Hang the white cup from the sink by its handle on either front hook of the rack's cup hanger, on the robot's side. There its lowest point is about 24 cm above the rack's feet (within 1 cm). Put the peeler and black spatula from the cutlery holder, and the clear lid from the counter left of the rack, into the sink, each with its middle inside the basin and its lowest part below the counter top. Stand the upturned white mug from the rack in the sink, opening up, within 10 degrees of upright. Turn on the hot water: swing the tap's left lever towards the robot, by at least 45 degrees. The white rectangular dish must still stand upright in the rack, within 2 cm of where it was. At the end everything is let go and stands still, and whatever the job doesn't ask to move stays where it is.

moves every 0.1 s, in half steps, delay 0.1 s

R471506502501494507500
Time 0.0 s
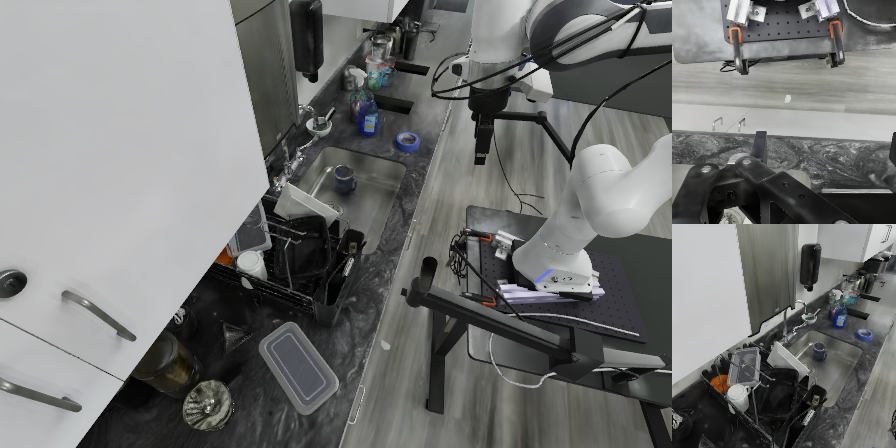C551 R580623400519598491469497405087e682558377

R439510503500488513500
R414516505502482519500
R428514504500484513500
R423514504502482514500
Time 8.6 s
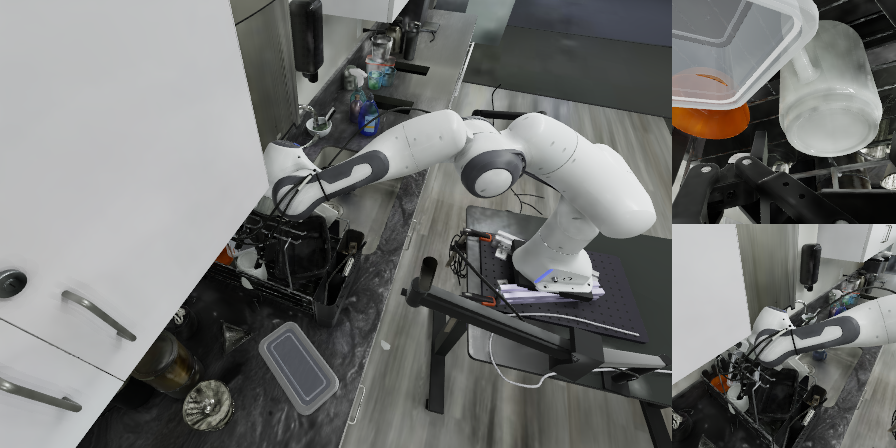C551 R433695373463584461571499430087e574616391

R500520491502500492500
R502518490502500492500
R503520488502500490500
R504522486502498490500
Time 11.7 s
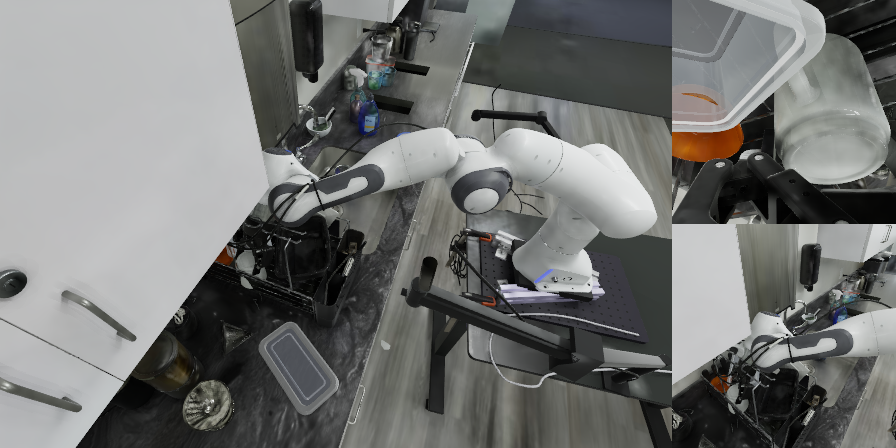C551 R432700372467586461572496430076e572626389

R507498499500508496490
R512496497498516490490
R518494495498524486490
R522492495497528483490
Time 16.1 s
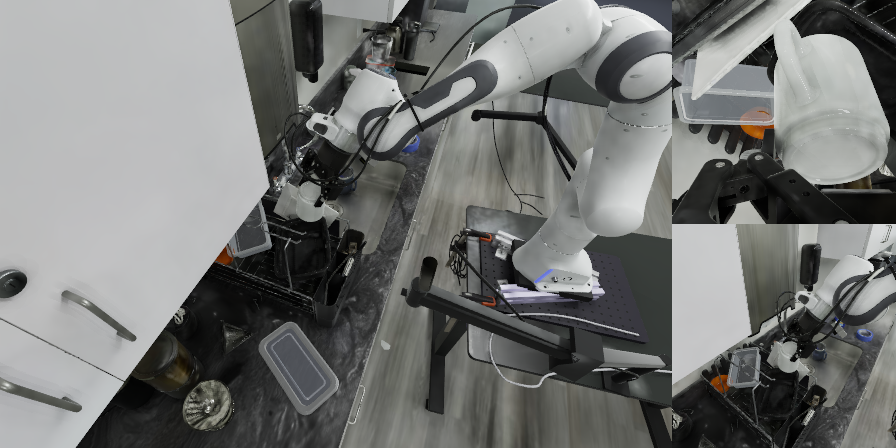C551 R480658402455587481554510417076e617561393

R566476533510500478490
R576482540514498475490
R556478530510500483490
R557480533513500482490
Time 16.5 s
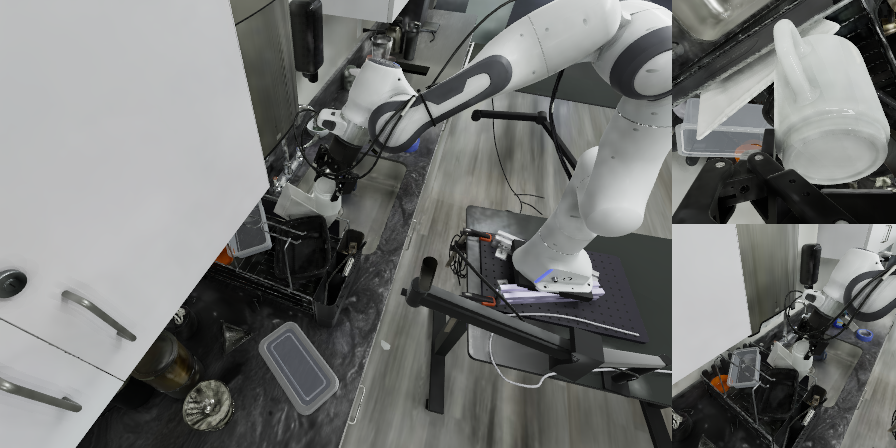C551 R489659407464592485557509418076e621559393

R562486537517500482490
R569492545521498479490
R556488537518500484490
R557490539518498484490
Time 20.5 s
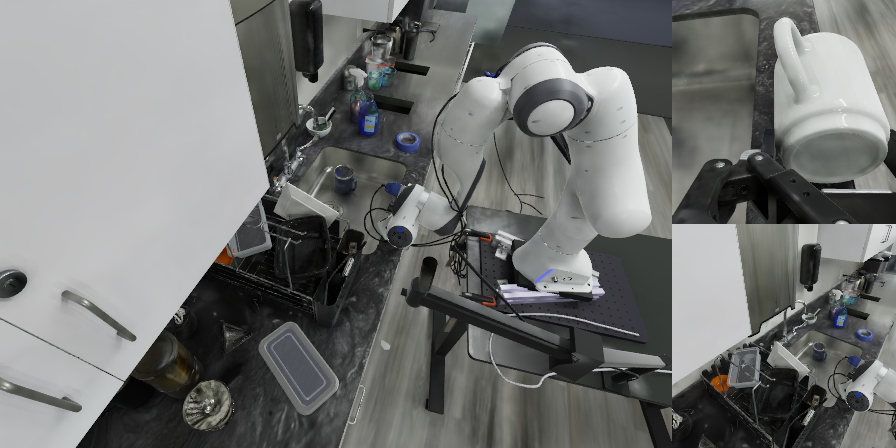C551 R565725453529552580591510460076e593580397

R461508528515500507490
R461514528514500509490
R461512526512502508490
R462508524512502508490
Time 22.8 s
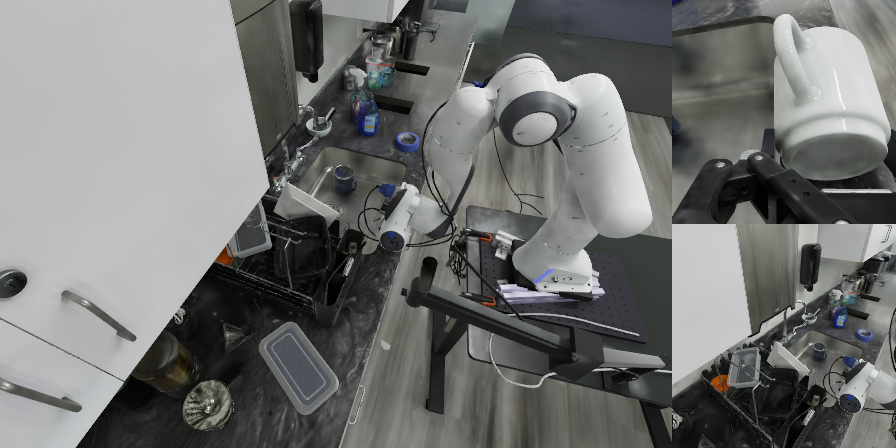C551 R560727457528548583591516461076e589585397

R503500497498500499512
R503500497498500499512
R503498499500500500506
R501494503
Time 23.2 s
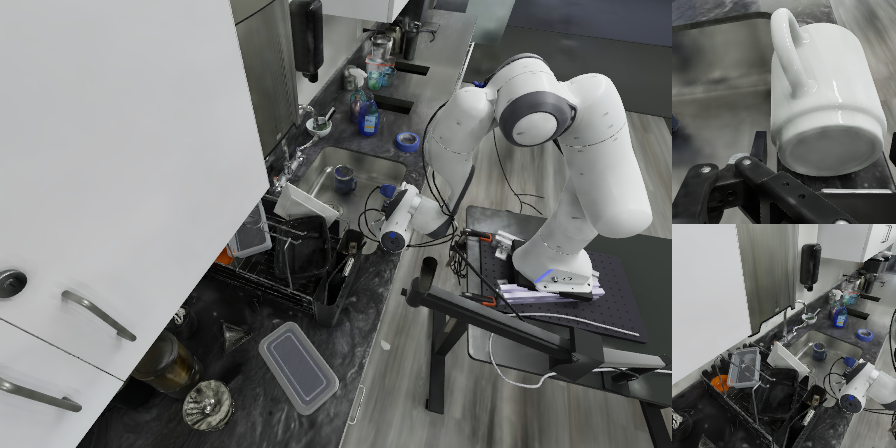C551 R561728457528549583591515461087e589585397

R499494502
R499494502
R499494502
R499494502
R499494502
R499494502
R498490504486498502500
R500488504471498502500
R503486503455496501500
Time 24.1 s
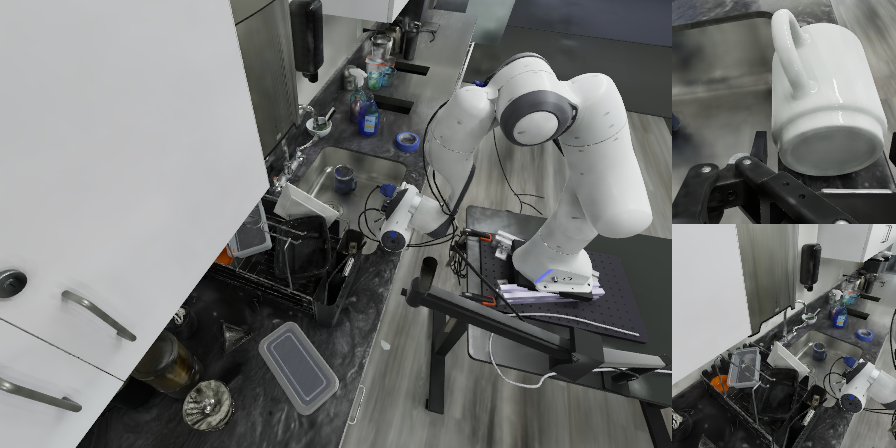C551 R560728456527552581591515461087e591583399

R507480508446496502500
R511478505444494503500
R513478500443494505500
R513482495443496505500
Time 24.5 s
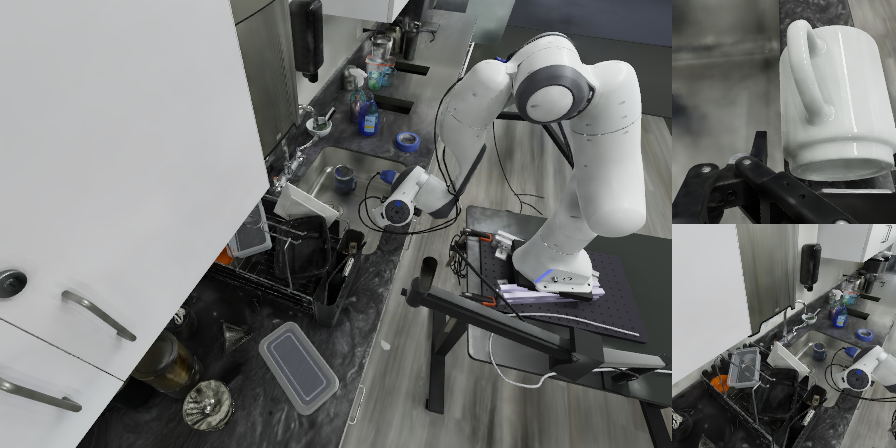C551 R559726459523571566591508460087e600576405

R510484492444496507500
R507486490445496510500
R504488491446494512500
R503490493447494515500
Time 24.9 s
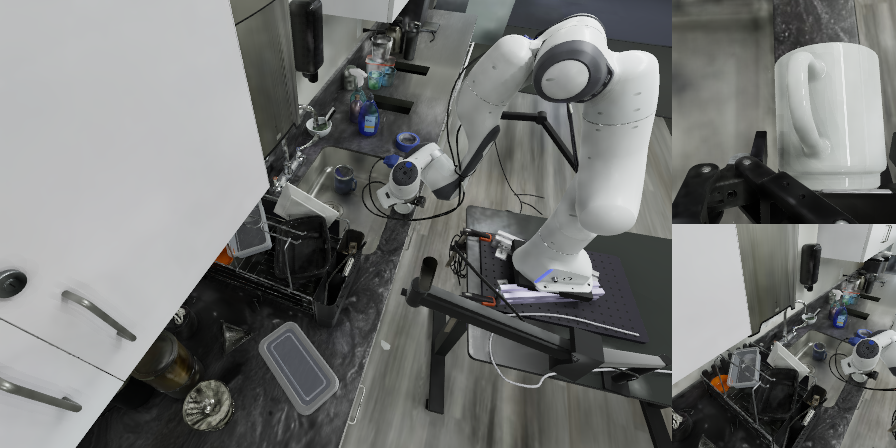C551 R561724459519586547591502459087e608571410

R504492495448496518500
R503492497449496520500
R503492499448496522500
R500492500450494523500
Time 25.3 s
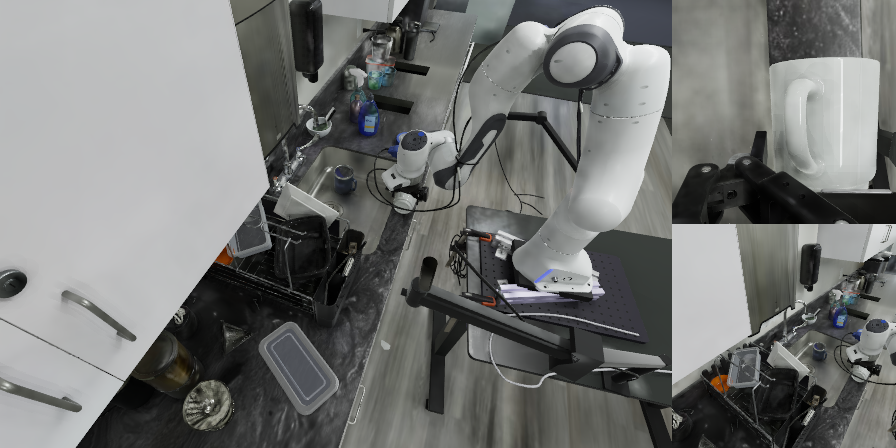C551 R562723460510597520591499459087e618568418

R498494504452494524500
R497496505452494524500
R497502507451496526500
R497510507449496525500
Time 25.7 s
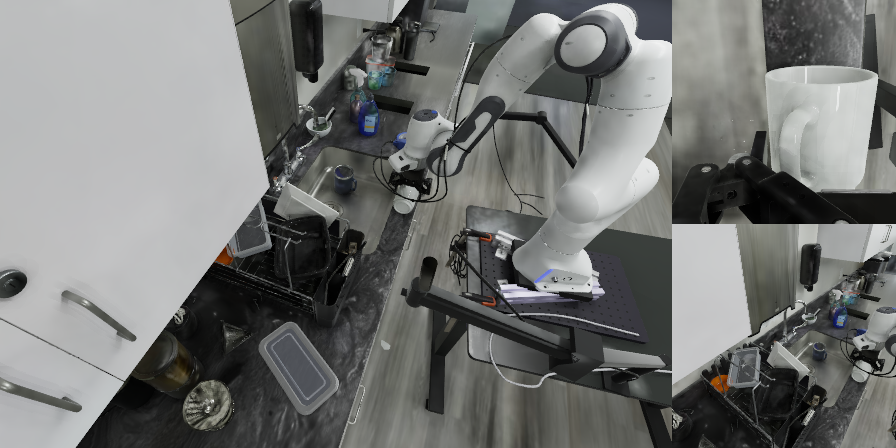C551 R564721461499600496591499459087e628568426

R491514509447496524500
R483516512446496526500
R477518511445496528500
R474520508447496529500
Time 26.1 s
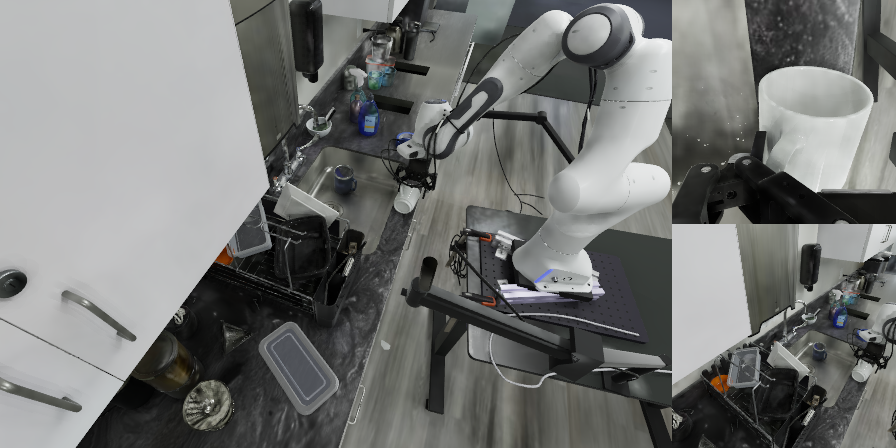C551 R567721463492597477591498460087e637571434

R471522506448498527500
R466524502453498527500
R463524498458498525500
R461518498465498523500
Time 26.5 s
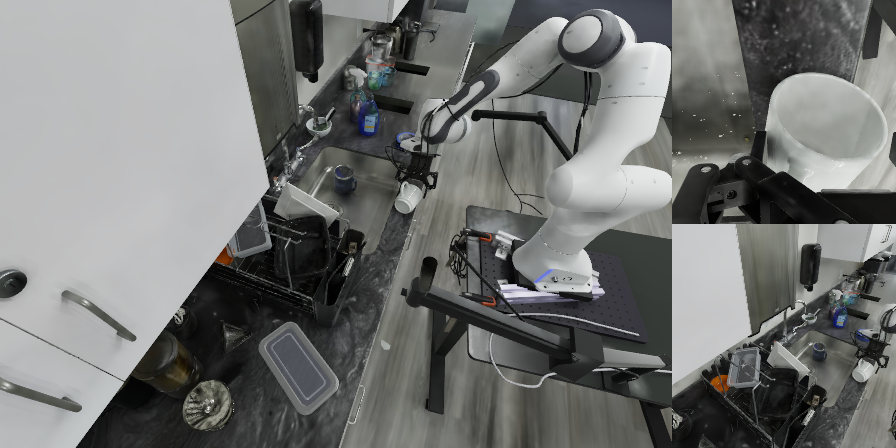C551 R568725464484588455592497460087e644580446

R464510497476498520500
R468502498483500514500
R470496499488500512500
R474492499491498511500
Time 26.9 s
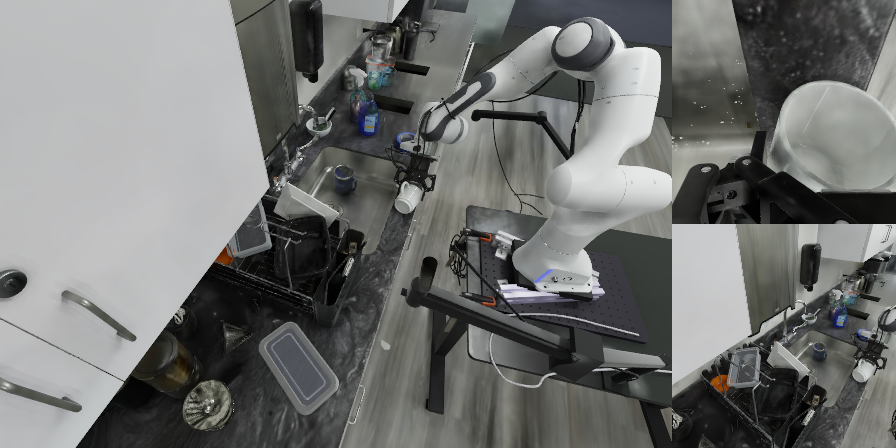C551 R566727464480584449592497460087e647586451

R476492500491498509500
R482496501494500508500
R488500501496500505500
R496502500
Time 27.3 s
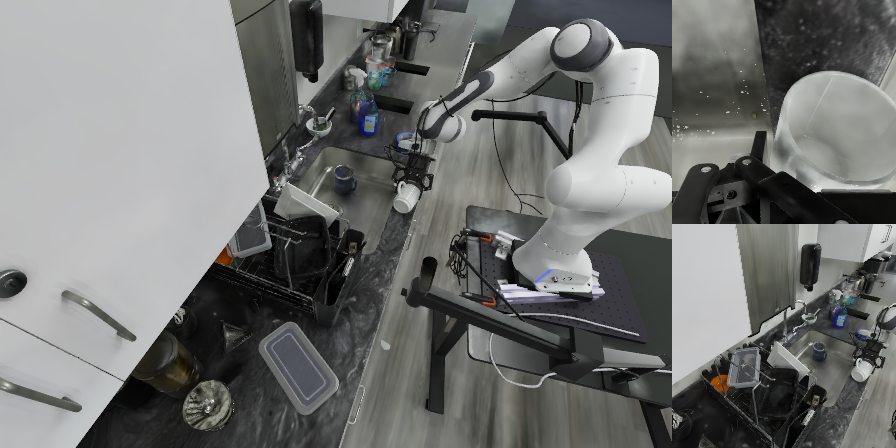C551 R563726464478581446592499461087e647587452

hold
hold
hold
hold
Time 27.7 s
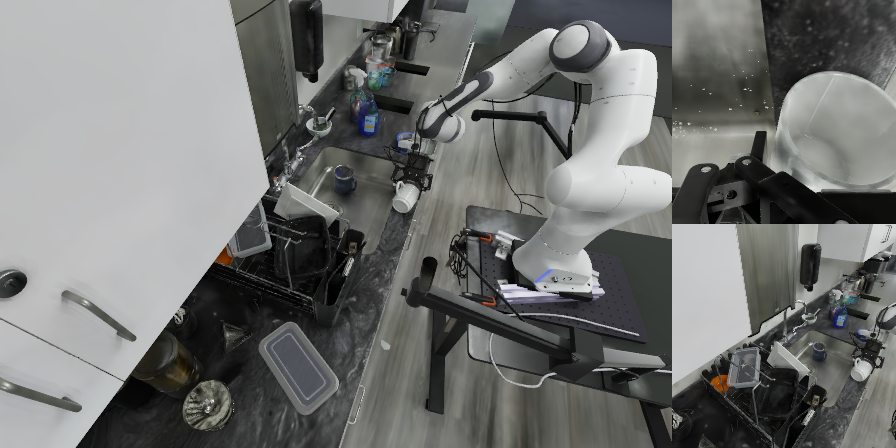C551 R563726464477581445592500461087e647588452

hold
R503500499500500500460
R503500499500500500460
R503500499500500500460
R503500499500500500460
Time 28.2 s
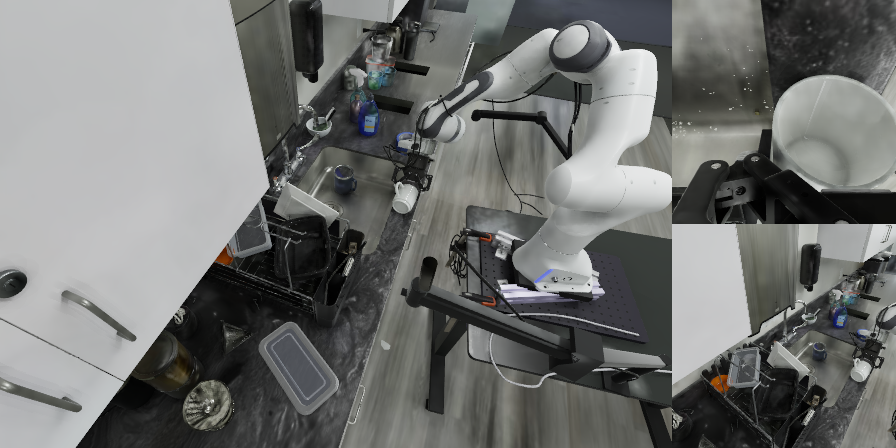C551 R563726464477580445592500461079e647588452

R503500499500500500460
R503500499500500500460
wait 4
R497474503512498497490
R490448507525494494490
R476438529539492492490
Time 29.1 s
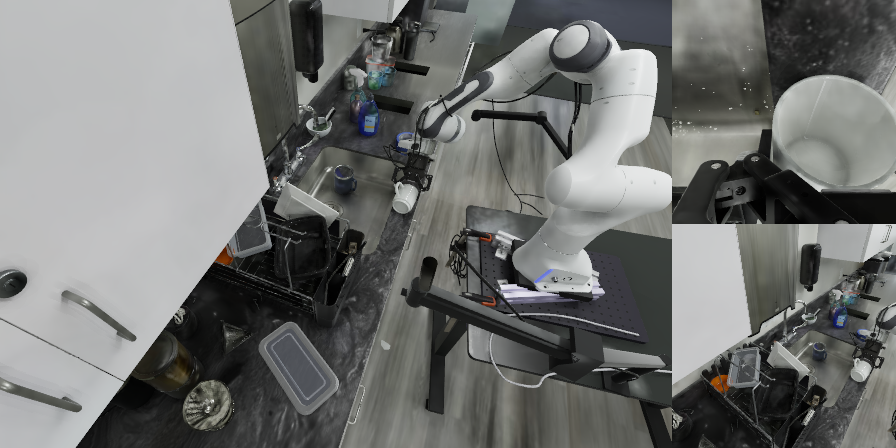C551 R562725464477581446592501461079e646586451

R468434549551490490490
R460446567560492490490
R453458578561494491490
R466474559548496491490
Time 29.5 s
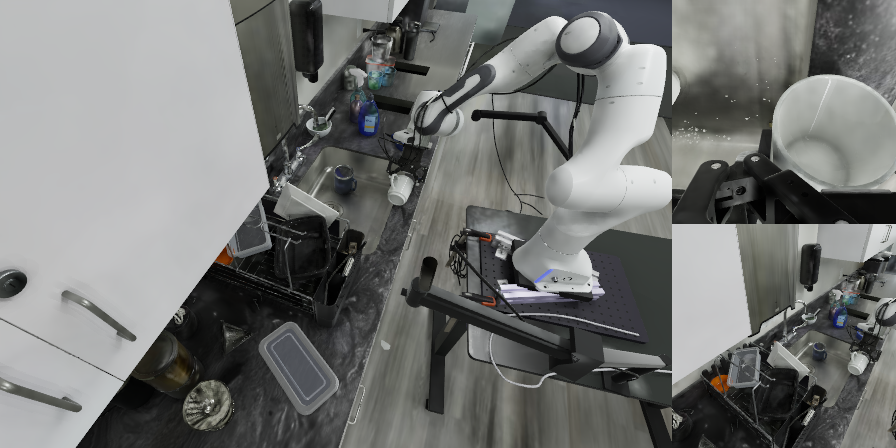C551 R557718470480590462594507467079e643580445

R464480565547496493490
R459484576549496494490
R465484566541500497490
R452486570544500496490
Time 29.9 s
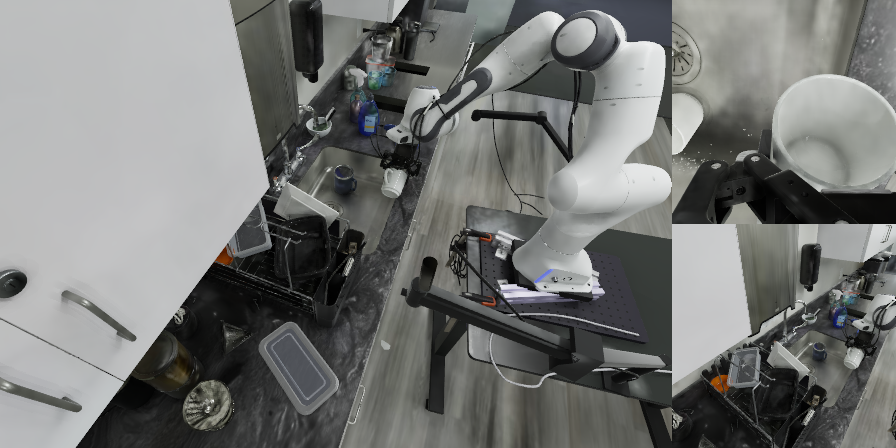C551 R551717479484597483596511474079e635577441

R440488578548498496490
R443488571541498497490
R433492568541498497490
R424500573543498498490
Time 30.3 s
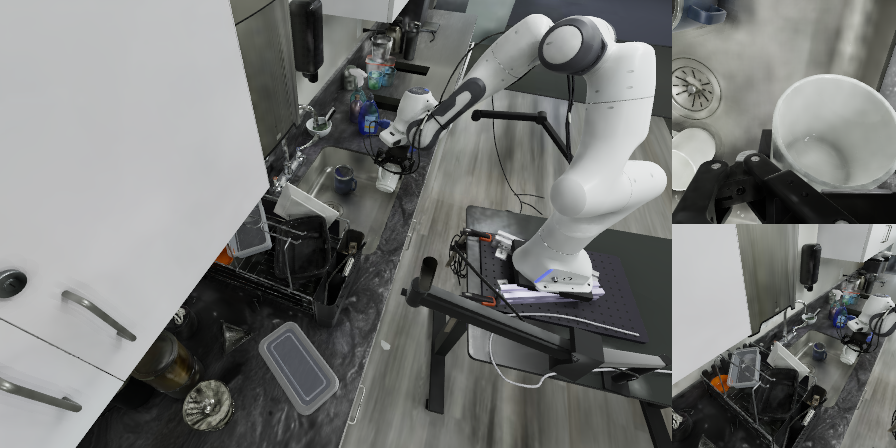C551 R546718488487599500597513479079e627578438

R428504570540498499490
R420516569540498499490
R413526570541498497490
R413530570540498499490
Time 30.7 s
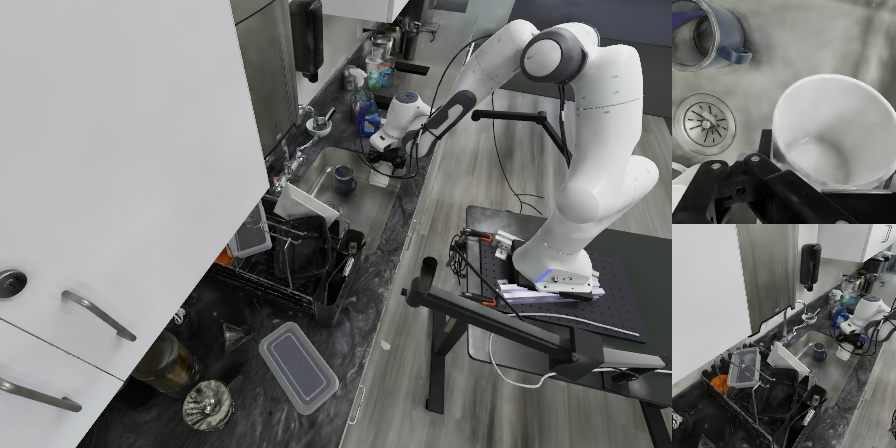C551 R540720497492598518598511484079e616582435

R406536569538496498490
R402540569538496498490
R400542573541494497490
R414530557531496499490
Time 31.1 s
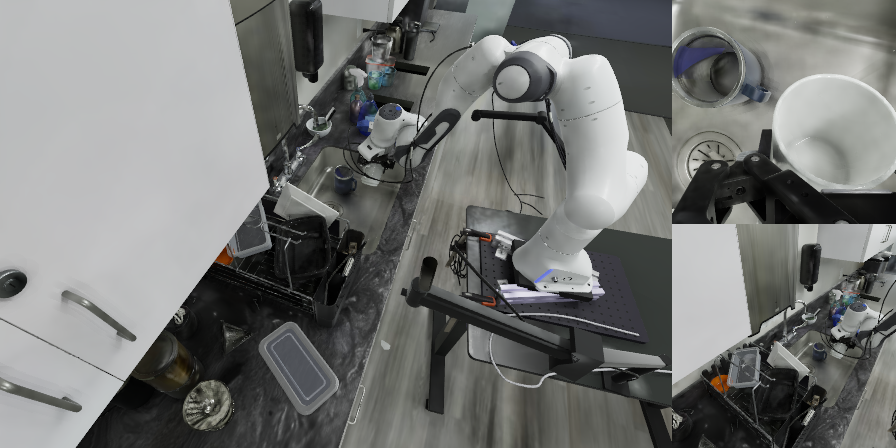C551 R533726504496595532599509487079e606589433

R413532555531494499490
R411532558534494498490
R407536567539494496490
R419526551531496499490
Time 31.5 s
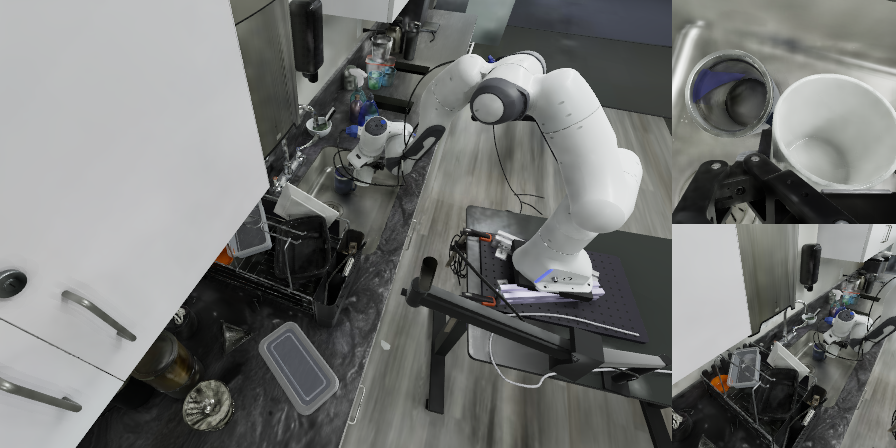C551 R525733513499589546599506491079e595600431

R418532548535496496490
R500500500500500500490
R500500500500500500490
R502492490
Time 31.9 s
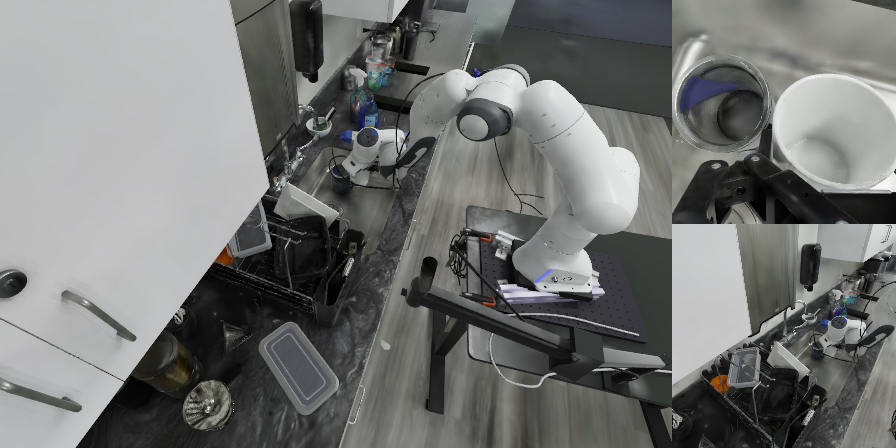C551 R524738515502587550600503491079e591606430

R495486491
R486484487
R481482485
R481482485
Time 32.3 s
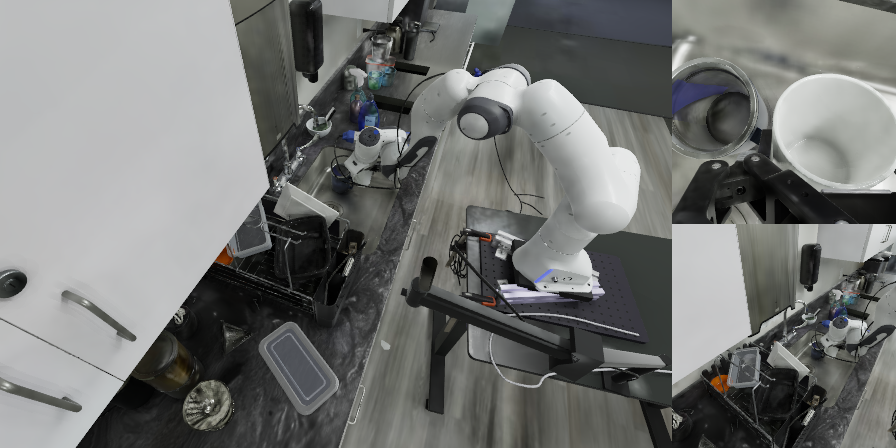C551 R526738516503587549599503490079e591606431

R484482488
R493484492
R500490496
R503496497
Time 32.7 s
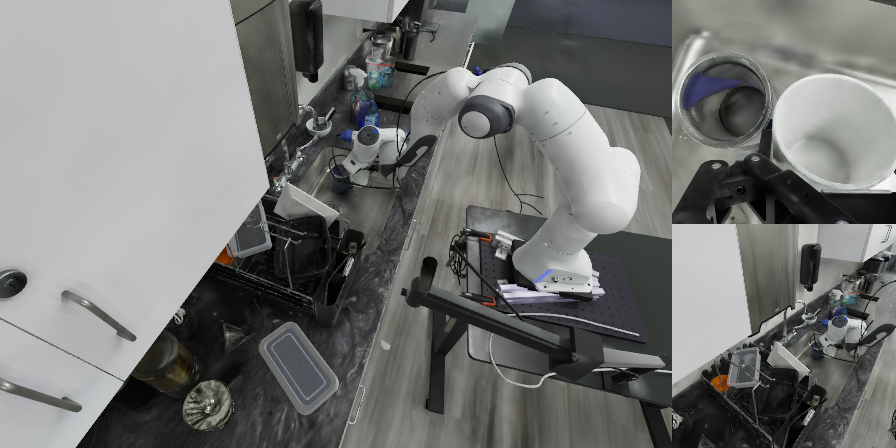C551 R523736515501587549600504491079e592605430

R503500499
hold
hold
hold
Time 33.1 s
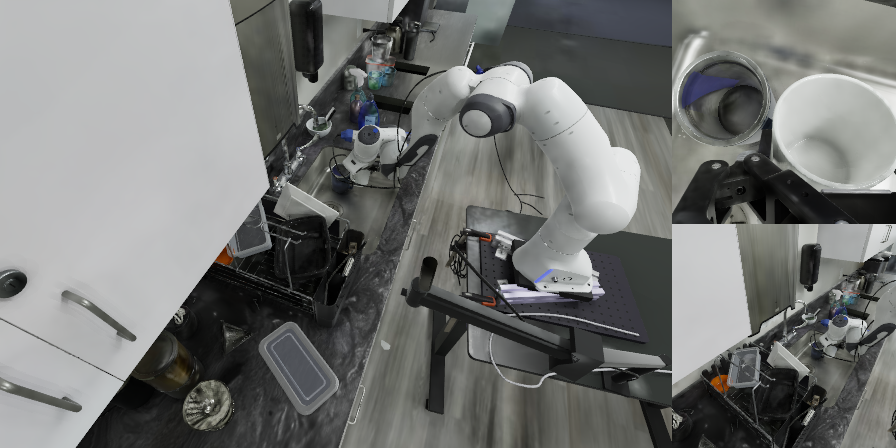C551 R524736514501587549600504491079e591604429

hold
R521504492513502495490
R541508483524504491490
R556512475534508489490
R557516467537508491490
R544528472538508493490
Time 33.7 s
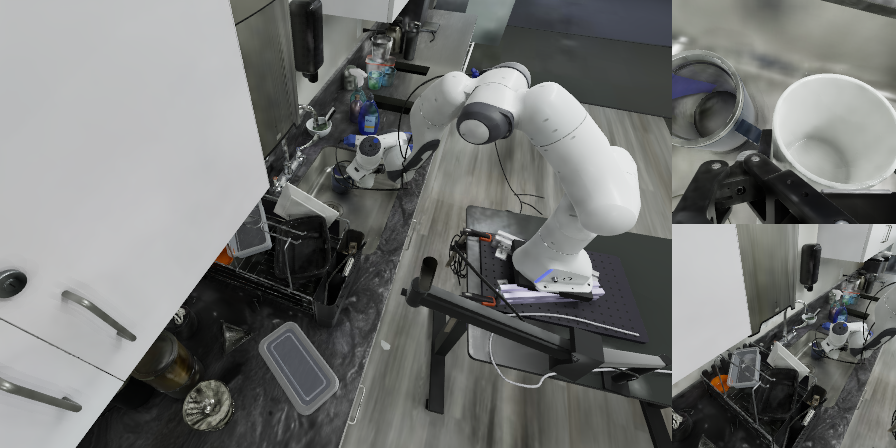C551 R532737511508580560599497490079e586605421

R533542480536506493490
R520558496534506494490
R509564509533506495490
R499558517528504497490
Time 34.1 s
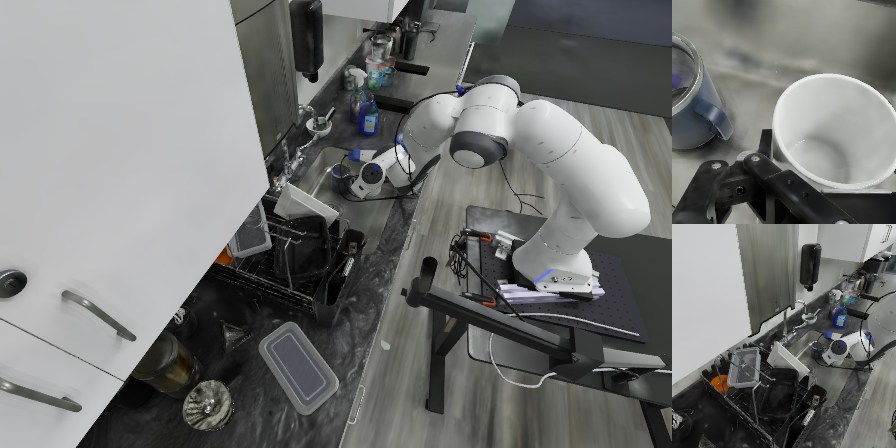C551 R538744506515570570599493486079e579610410

R487550523525502498490
R479540526522500501490
R478532525519500502490
R478526523517500501490
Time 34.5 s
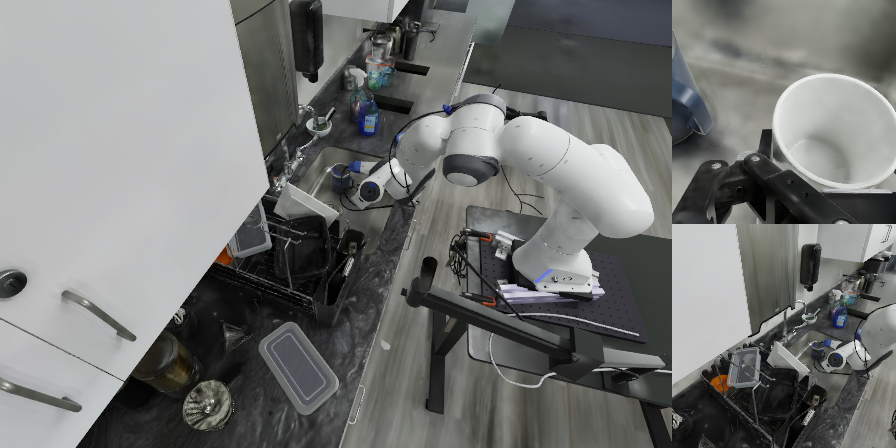C551 R539751506518564575598492484079e576618407

R479518521514498502490
R480518519512498503490
R479518517511498505490
R481520518509498504490
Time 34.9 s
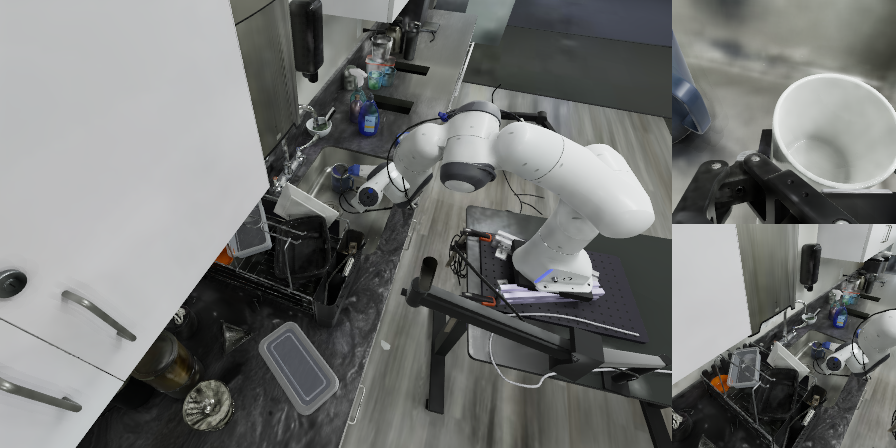C551 R539753507518562576598491484079e575622406

R482522516509498504490
R482518516509498504490
R482512516509500504490
R482508516509500504490
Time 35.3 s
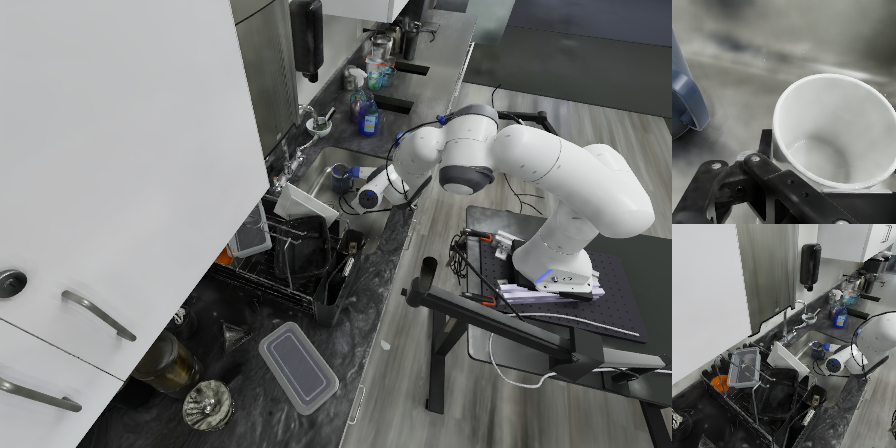C551 R539755507518561577598492484079e575623406

R482506516509500504490
R483506514507500503490
R483506512507498503490
R486506511505498503490
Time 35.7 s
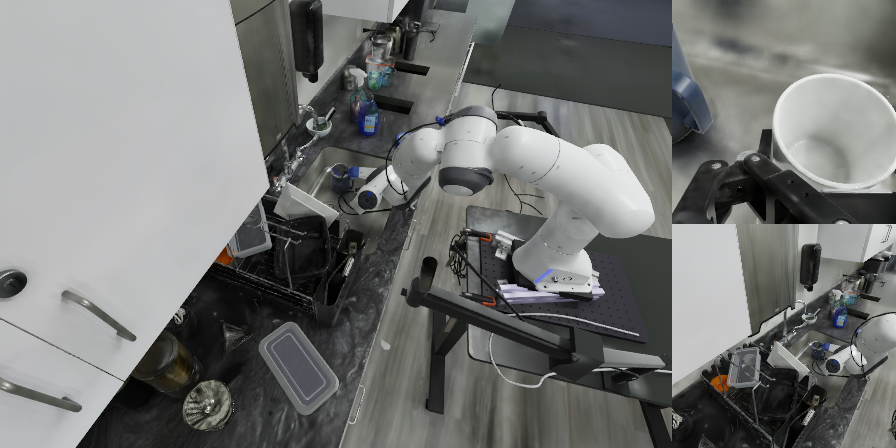C551 R538755508518560578598493483079e575625406

R491504509
R494504504
R498504499
R499504497
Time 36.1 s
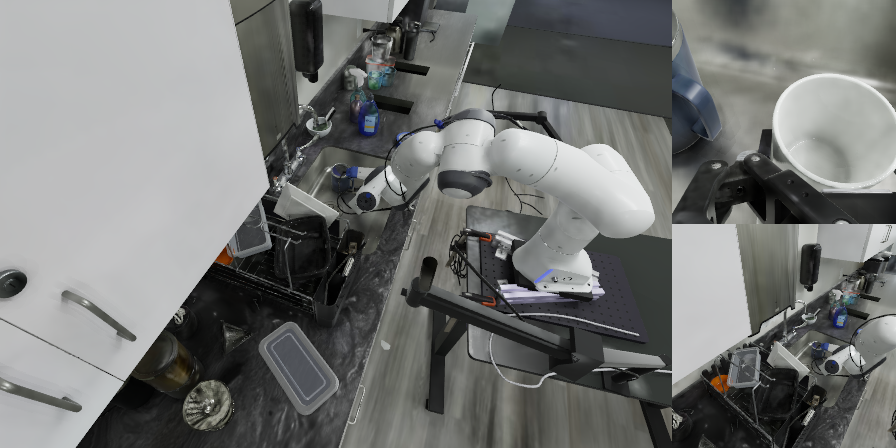C551 R537755509517559579598493484079e575626406

R502506496
R502506496
R502506496
R502506496
R502504496
R502504496
R502504496
R502504496499500502514
R502504496499500502508
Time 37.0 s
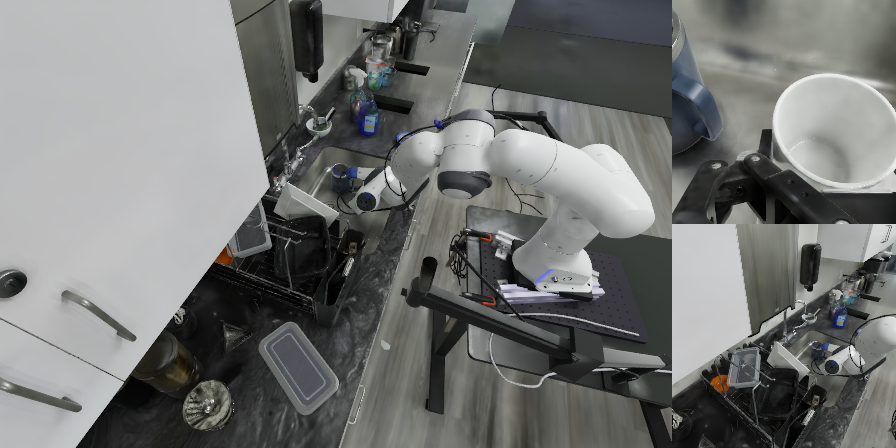C551 R537755509517558579599494484079e575627406

R502504496499500502508
R502504496
hold
R497494501
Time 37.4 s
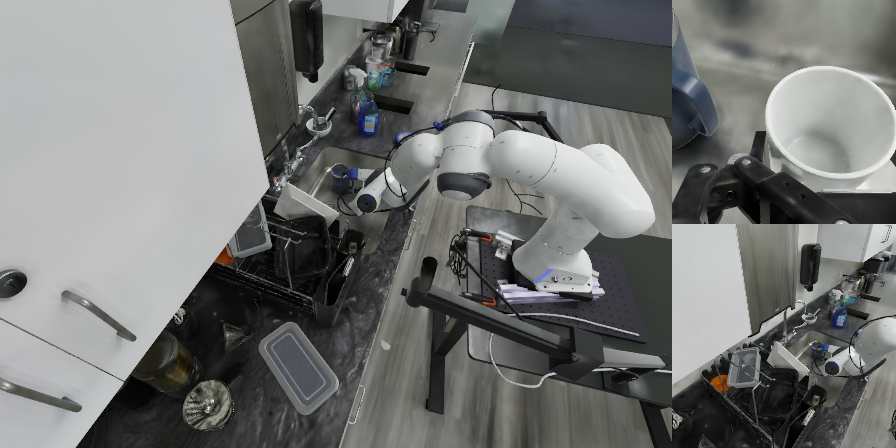C551 R537756509517558579598494484087e574627406

R498494504
R500494504
R500494504
R501494503
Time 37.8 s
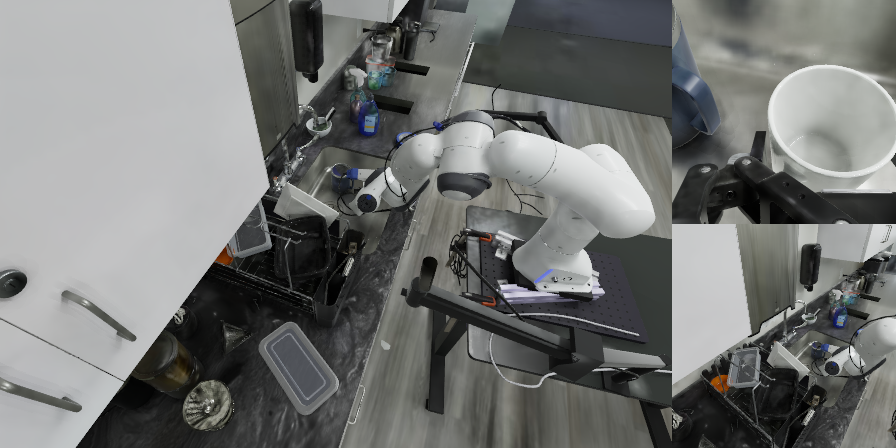C551 R537756509516559579599494484087e574627406

R500496500
R496468476
R490442454
R487420437497504501500
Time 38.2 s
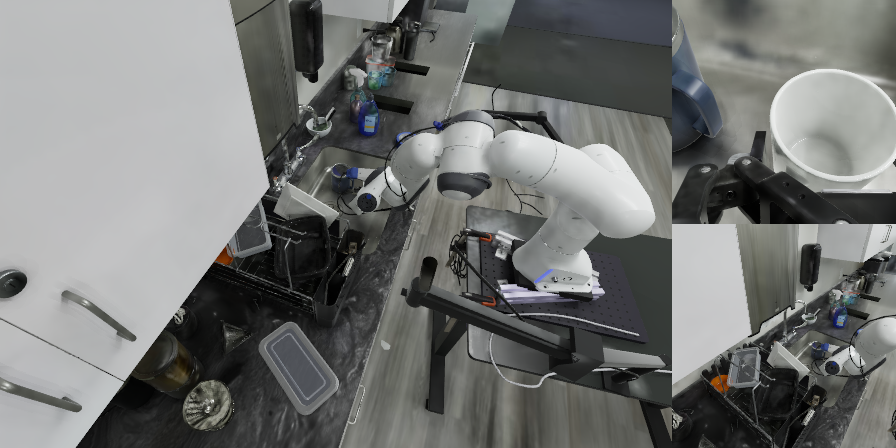C551 R536755508515559580599495485087e575625405

R490408425498506504500
R494416431495516511500
R499428440494526517500
R501444450492534527500
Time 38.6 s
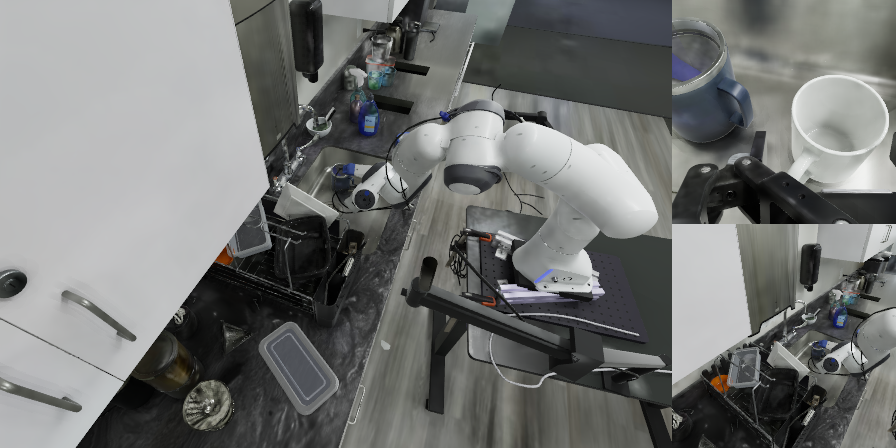C551 R530743500513561578599501483087e575615400

R500456458489540533500
R496464461489542534500
R493468464488542536500
R490470465487542538500
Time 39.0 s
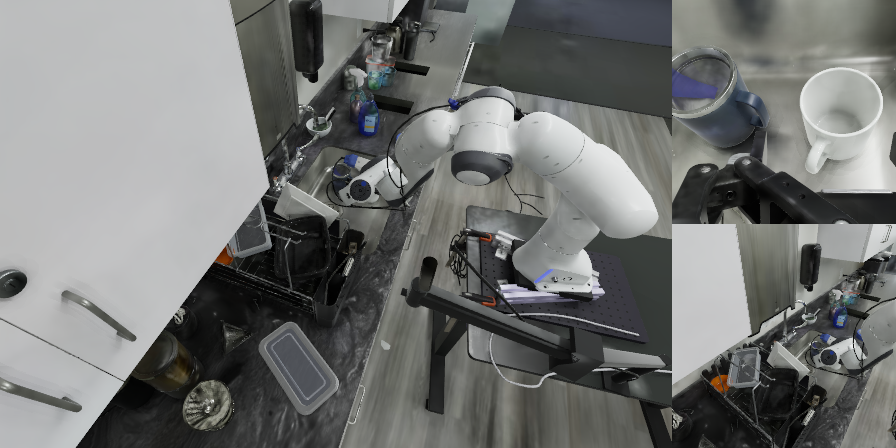C551 R526737495513567573592518467087e577608400

R490470465486544540500
R488472464484544539500
R486474463484542539500
R484476462484542539500
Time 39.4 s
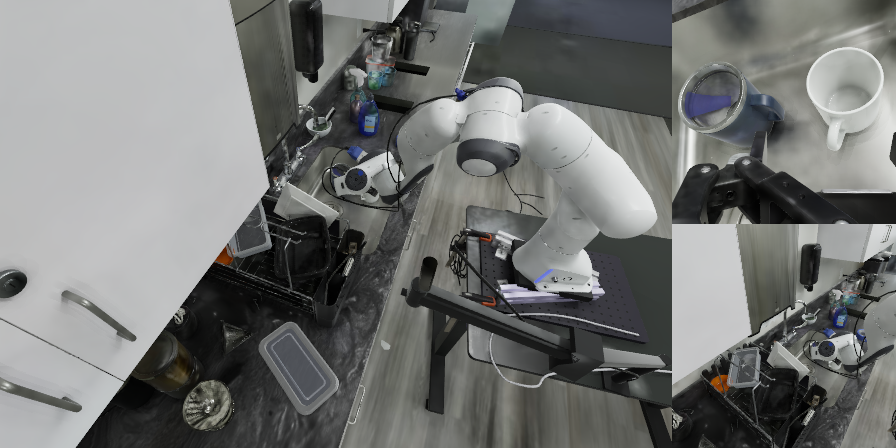C551 R522733493513572568581533451087e579603401

R484478462484542539500
R484482462482542538500
R484484464481542537500
R484486464481544535500
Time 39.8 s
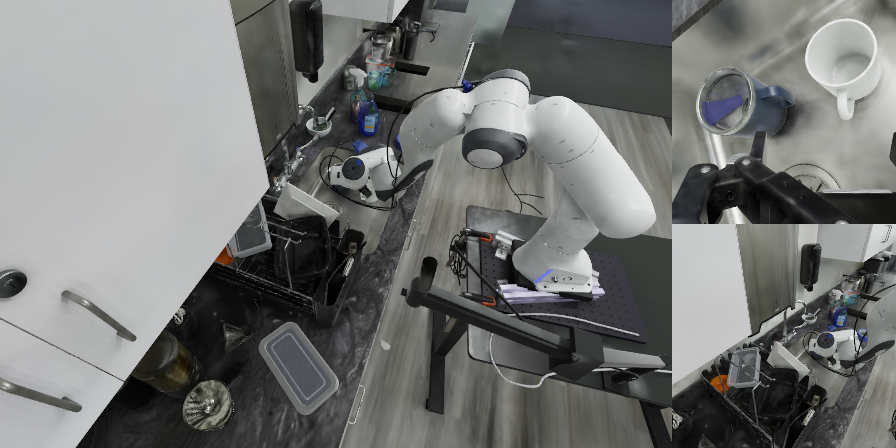C551 R517729489510578561559545433087e581599402

R484486464481544535500
R482488463480544533494
R482490463480546533494
R481494465479546530491
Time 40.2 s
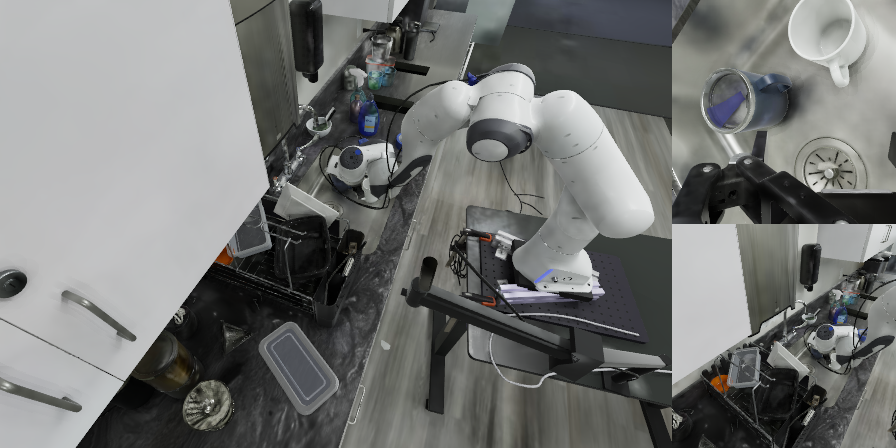C551 R514727485507583555538548421083e583596403

R480494467479546530495
R477496469480546528490
R476498471479548528495
R476500471479548526491
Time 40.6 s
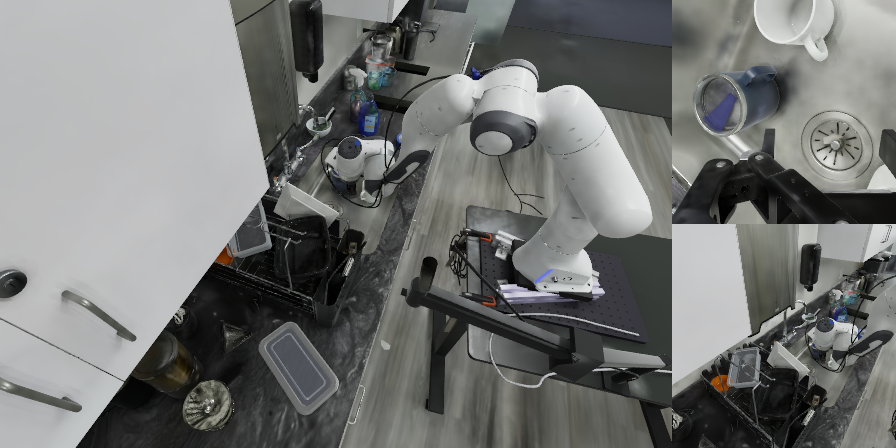C551 R509725481504589545508545411071e585595405

R476502471478548525495
R477504469477550522490
R477506469477550522495
R479506468475550521491
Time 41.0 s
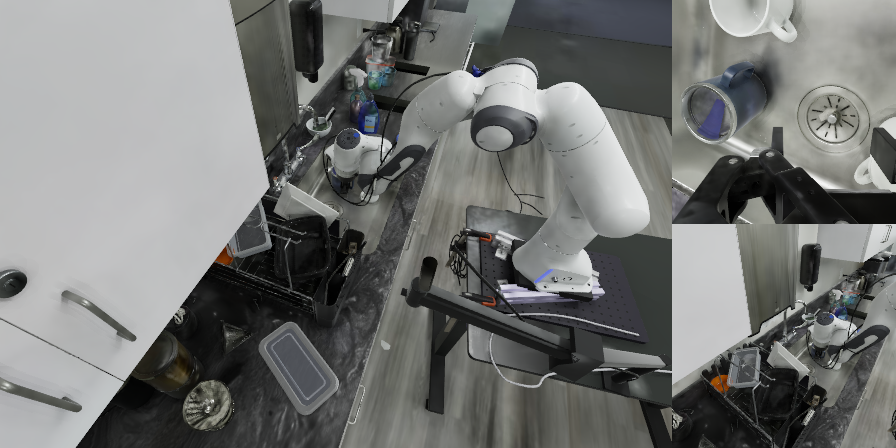C551 R505725479500593536480536409061e585594408

R479506468476550520495
R480506467476548520491
R478506466476548520500
R478506466473548521491
